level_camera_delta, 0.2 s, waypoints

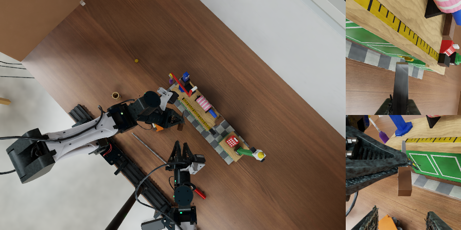R 26 763 -30, -2 25 97, 84 53 -12, 35. L 22 776 66, 83 55 -10, 51 -82 -26, 11. Camera 911, -1 99 11, 100 1 0

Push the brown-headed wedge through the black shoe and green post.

R500500500500500500501 L502494498502504497489
